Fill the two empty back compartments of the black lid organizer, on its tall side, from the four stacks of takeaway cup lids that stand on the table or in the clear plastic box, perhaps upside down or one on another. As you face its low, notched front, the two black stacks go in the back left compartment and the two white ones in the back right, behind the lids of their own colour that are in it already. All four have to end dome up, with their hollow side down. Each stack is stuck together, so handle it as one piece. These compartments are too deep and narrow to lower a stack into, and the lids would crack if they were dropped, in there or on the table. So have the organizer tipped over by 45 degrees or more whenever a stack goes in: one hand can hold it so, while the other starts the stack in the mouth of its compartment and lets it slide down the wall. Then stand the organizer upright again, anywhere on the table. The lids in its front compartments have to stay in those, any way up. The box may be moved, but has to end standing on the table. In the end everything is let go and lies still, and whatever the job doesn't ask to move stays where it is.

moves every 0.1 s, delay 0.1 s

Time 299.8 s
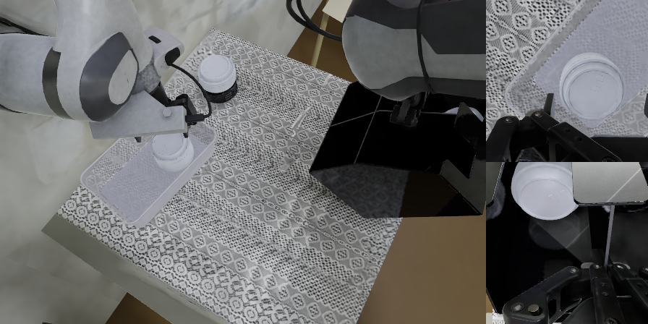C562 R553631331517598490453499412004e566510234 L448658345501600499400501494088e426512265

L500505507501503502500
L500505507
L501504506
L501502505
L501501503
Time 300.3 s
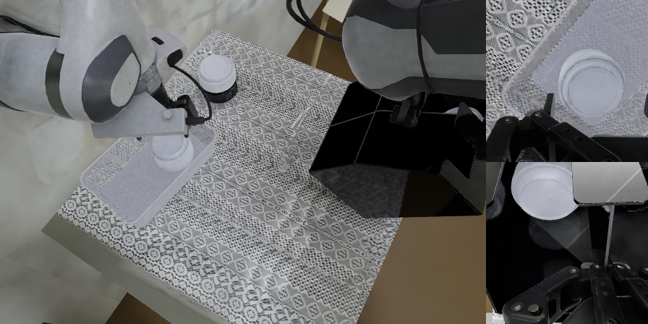C562 R553631331517598490453499412004e566510234 L448659347500600500400500498088e427513266

hold
hold
hold
hold
hold
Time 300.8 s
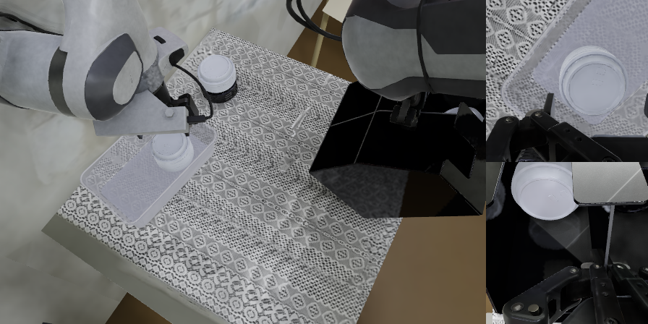C562 R553631331517598490453499412004e566510234 L448659348499600500400499498088e427513267

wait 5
L500505499
L500510499
L500520499
L499528499
L500533499
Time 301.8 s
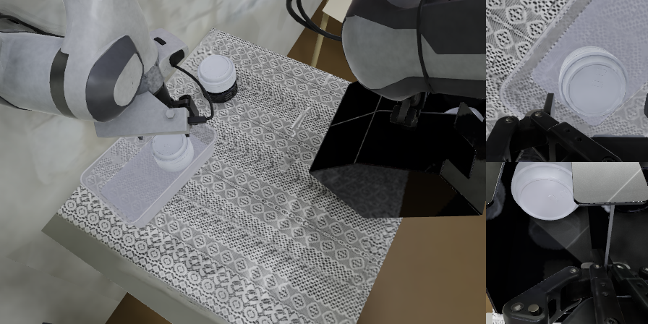C562 R553631331517598490453499412004e566510234 L448661348499600500400499497088e427514269

L500534499
L500529500
L501524501
L502516502
L502509503
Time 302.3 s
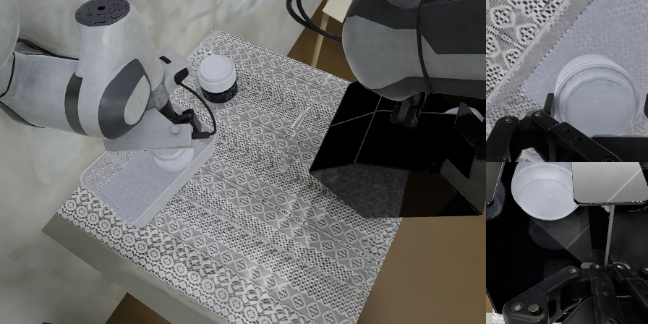C562 R553631331517598490453499412004e566510234 L448670347499600500400499497088e430517276

L503505503
L503503503
L503503503
L503503503
L503504503
L502504502
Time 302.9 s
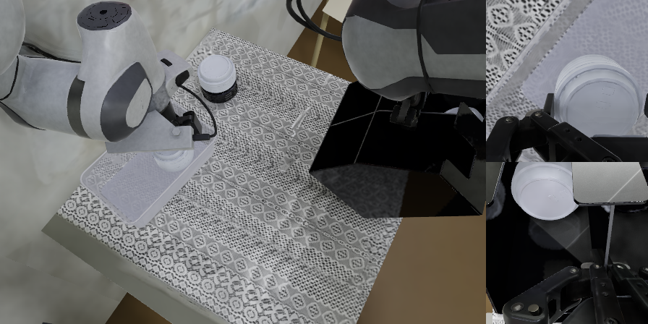C562 R553631331517598490453499412004e566510234 L448671347499600500400499497088e430517277

L501503501
hold
hold
hold
hold
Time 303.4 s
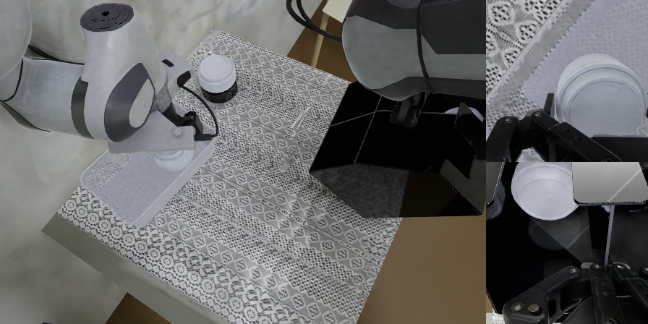C562 R553631331517598490453499412004e566510234 L448672347499600500400499497088e431518278

hold
L500499500500500500460
L500499500500499500460
L500499500500499500460
L499500499499499500460
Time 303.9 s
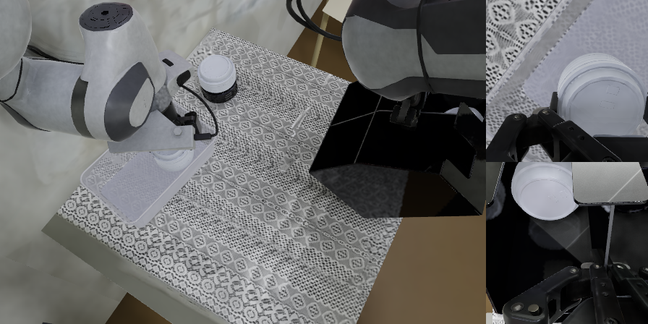C562 R553631331517598490453499412004e566510234 L448672348499600500400499497078e430518278

L499500499499500500460
L499500499499500500460
L499500498499500500460
hold
hold
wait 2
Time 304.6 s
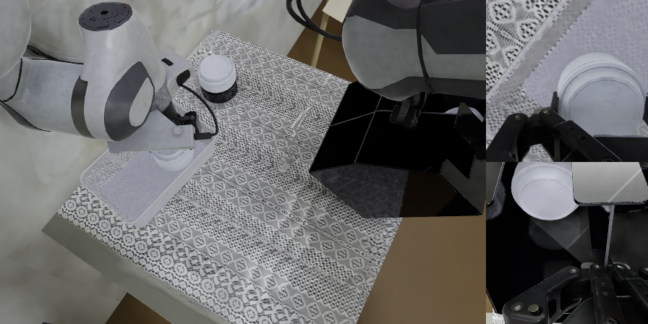C562 R553631331517598490453499412004e566510234 L448672348500600500400500497078e430518278

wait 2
L499488498
L499476499
L511455500498495497490
L523435503497491494490
L542423506494483489490
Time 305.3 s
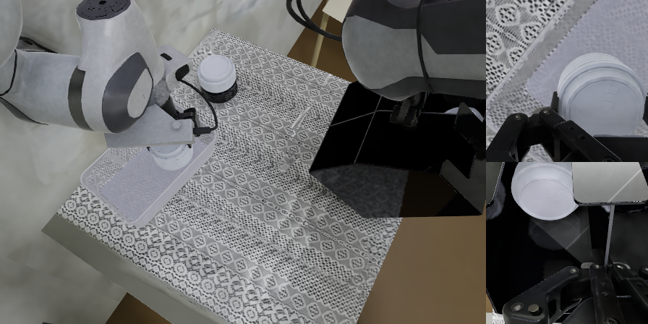C562 R553631331517598490453499412004e566510234 L449668347501600497400500495078e429516275

L555419507492478485490
L566425508489473483490
L571433509485470482490
L576443510481468482490
L580451513477467482490
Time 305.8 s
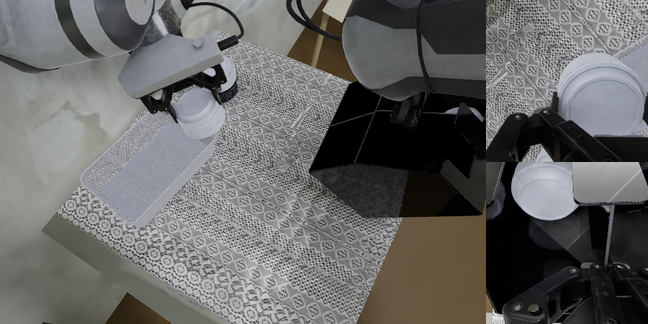C562 R553631331517598490453499412004e566510234 L471641349524596487408518466078e427512264

L583460515473467482490
L585468518470467483490
L587482520467468485490
L588492522464470486490
L587507520465473489490
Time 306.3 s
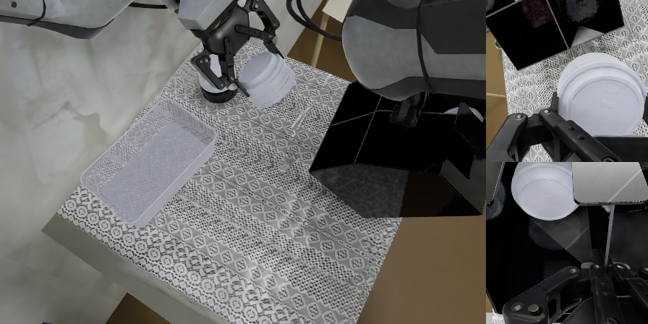C562 R553631331517598490453499412004e566510234 L502624352556578472435521427078e431515271

L586518517466476491490
L567527510476484496490
L550531504485490499490
L528524504492495502490
L513515507497496503490
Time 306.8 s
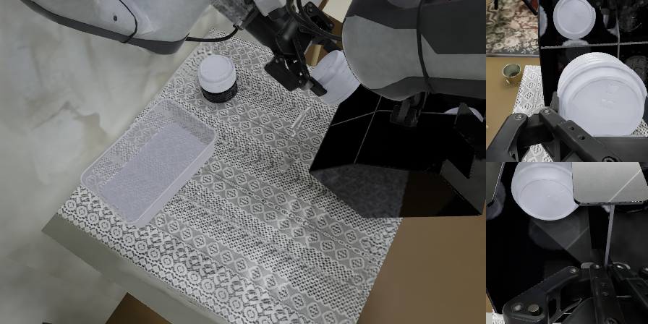C562 R553631331517598490453499412004e566510234 L529628353572558463453501412078e438524286

L503508510499496504490
L500505510500496505490
L499505509500496505490
L498507507500496505490
L498508506501497504490
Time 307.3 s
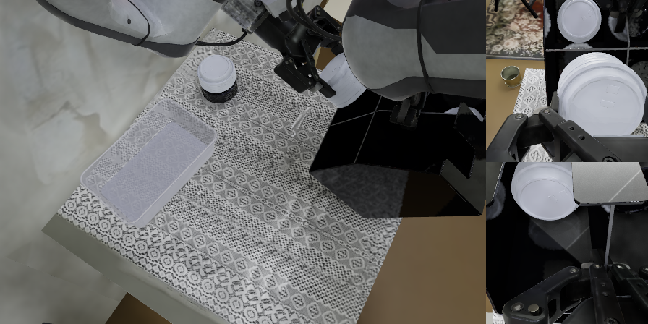C562 R553631331517598490453499412004e566510234 L531629354573557463455499411078e439526288

L498507504501498504490
L498506501
L498505499
L498503499
L497502499
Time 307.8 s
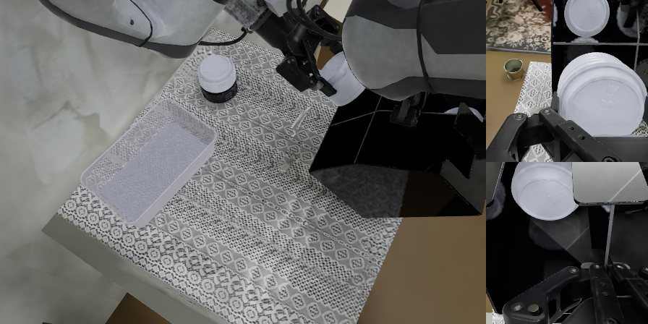C562 R553631331517598490453499412004e566510234 L532631355572559465458499409078e440526288

L497501499
L498501499
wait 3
L503502497
L507505496
L512510494500501501490
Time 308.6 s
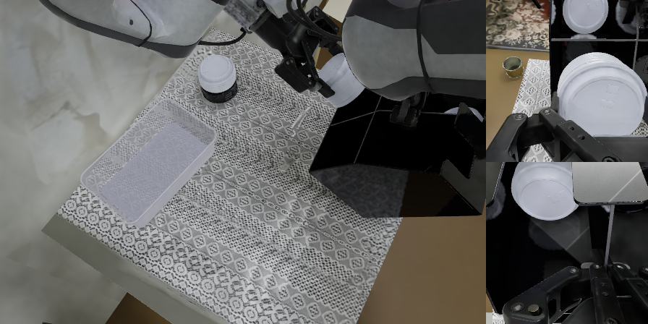C562 R553631331517598490453499412004e566510234 L531632355572560465457498410078e440526288

L517513492
L519515492
L519516493
L517515495
L515513497
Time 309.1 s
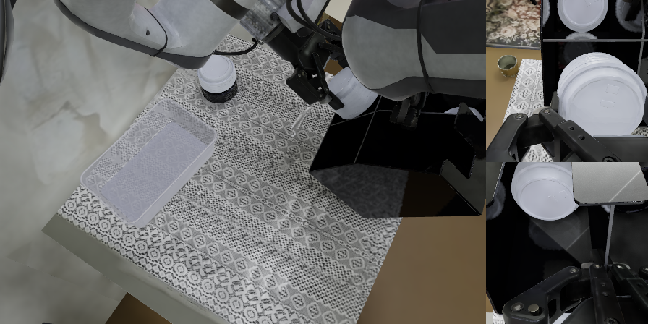C562 R553631331517598490453499412004e566510234 L535637351570562464455498411078e443528289

L511509500
L509506503
L507502505500499497490
L506501506500498497490
L506500506500498497490
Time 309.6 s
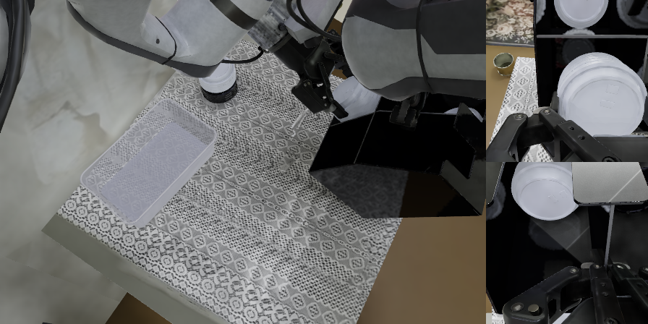C562 R553631331517598490453499412004e566510234 L537640350569563463455497411078e444529290

L506500505500498497490
L506500505500498497490
L506500505500498497490
L506500505500499497490
L505500504
L503499503
L502498501
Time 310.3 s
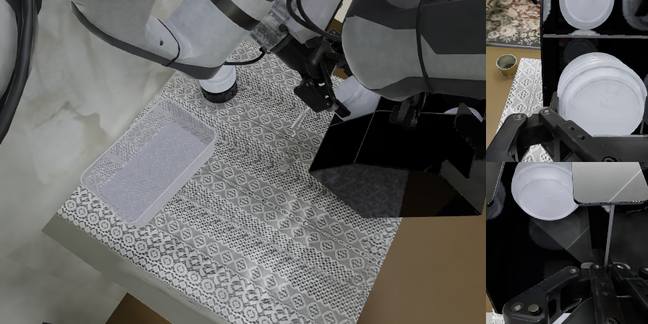C562 R553631331517598490453499412004e566510234 L538641351570561464456497410078e444530291

L500497500
L499497499
L499498499
L499498499
L499498498
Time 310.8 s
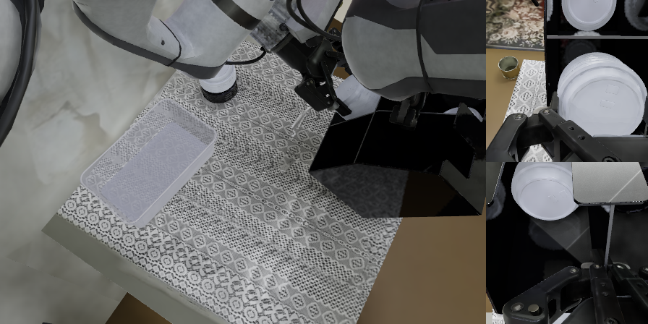C562 R553631331517598490453499412004e566510234 L539641352571561464456498410078e444530292

L499498498
L499498498
L499499498
L499499498
L499499498500500500514
L499499498500500500510
L499499498500500500510
L499499498500500500505
L499499498
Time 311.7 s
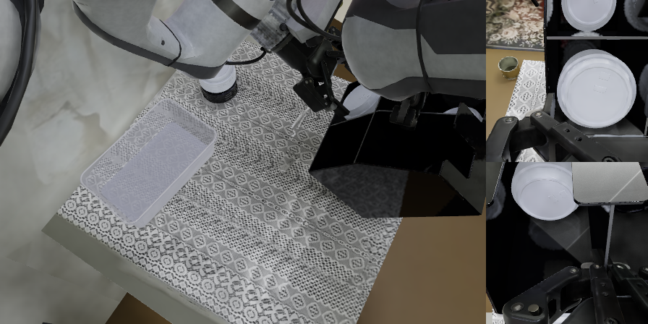C562 R553631331517598490453499412004e566510234 L539640352571561464456498410088e444530292

L499499498
L499499498
L499499498
L499499498
L499500498
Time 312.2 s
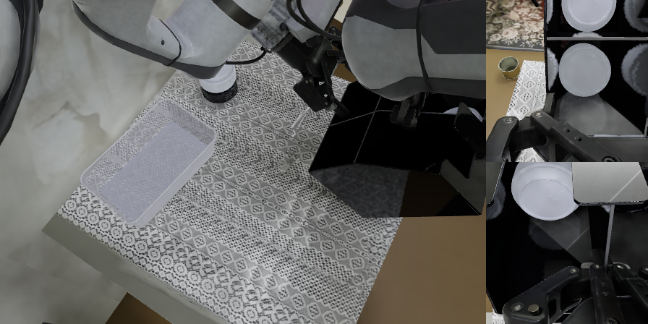C562 R553631331517598490453499412004e566510234 L539640352571561464456498410088e444530291

hold
hold
hold
L492492505
L484485509
L466477519502500503500
